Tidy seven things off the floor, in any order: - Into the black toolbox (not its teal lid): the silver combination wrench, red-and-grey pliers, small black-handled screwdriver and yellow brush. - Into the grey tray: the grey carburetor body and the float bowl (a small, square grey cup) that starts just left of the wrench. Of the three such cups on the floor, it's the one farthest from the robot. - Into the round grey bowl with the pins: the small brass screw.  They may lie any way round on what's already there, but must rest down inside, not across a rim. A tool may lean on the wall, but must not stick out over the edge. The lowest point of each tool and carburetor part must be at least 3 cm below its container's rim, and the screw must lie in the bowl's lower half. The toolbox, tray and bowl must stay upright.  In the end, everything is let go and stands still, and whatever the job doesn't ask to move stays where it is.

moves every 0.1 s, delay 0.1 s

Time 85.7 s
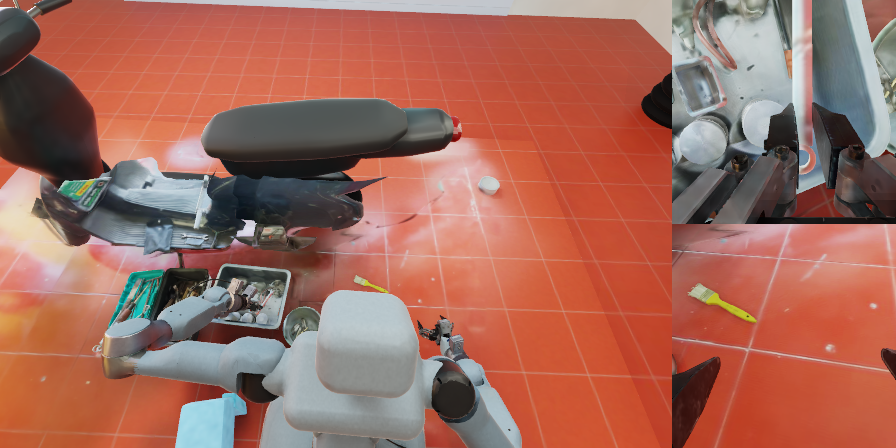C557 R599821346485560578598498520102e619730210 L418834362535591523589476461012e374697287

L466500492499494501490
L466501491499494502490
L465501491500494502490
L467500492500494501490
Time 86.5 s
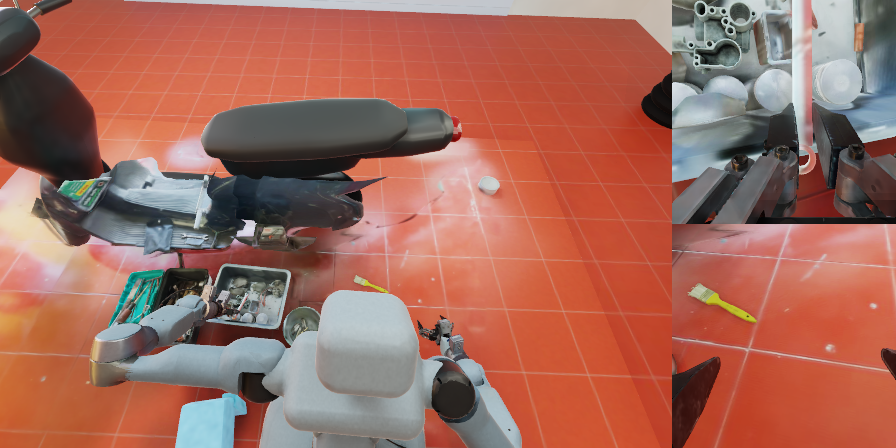C557 R599821346485560578598498520102e619730210 L392834357527592528595479476012e374691282

L465500492500495502490
L464501491500495503490
L466500491500496502490
L465500491501496502490
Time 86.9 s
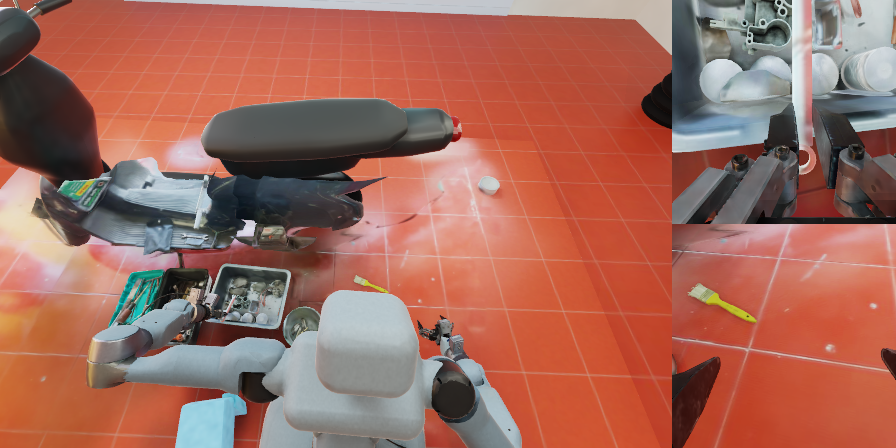C557 R599821346485560578598498520102e619730210 L379834354524593529596481481012e374689281

L465500492501496503490
L465500490500496503490
L464500491501496503490
L465500491501497503490
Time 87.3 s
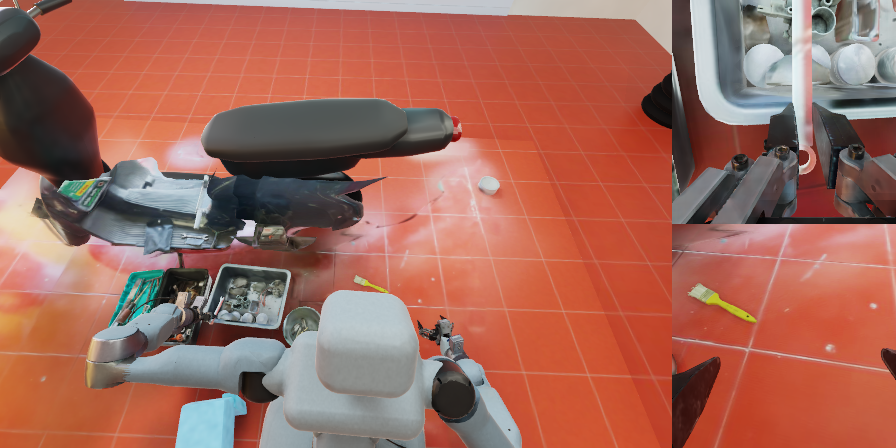C557 R599821346485560578598498520102e619730210 L366834352519593532598484486012e374689281

L465501490501497503490
L464501491501497503490
L467502491500497503490
L467504492501498503490
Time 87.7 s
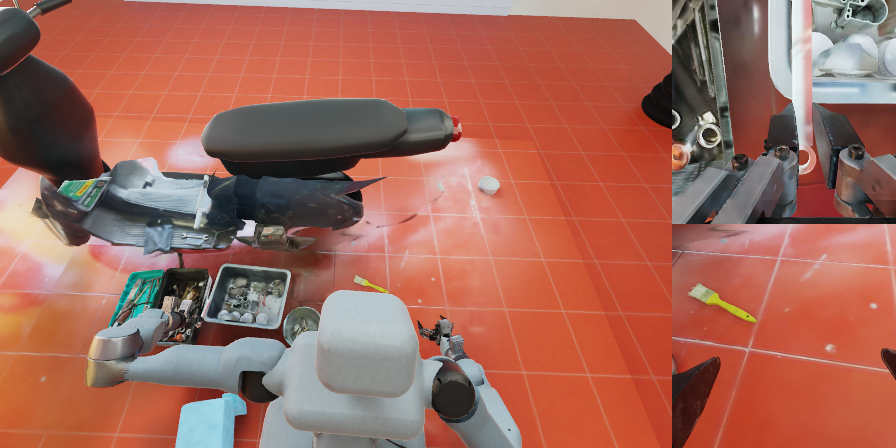C557 R599821346485560578598498520102e619730210 L352834348514593534599488490012e374689282

L465506492502498502490
L466507490501498503490
L466511490500498504490
L468515492501498503490
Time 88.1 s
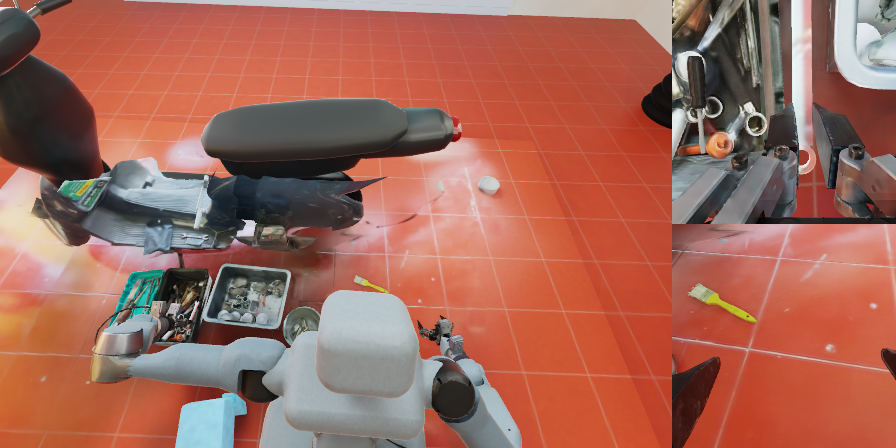C557 R599821346485560578598498520102e619730210 L339837346510593537599492492012e374694285

L471515492501498503490
L473520491500499503490
L478525493501499503490
L482526494501499503490e504532504
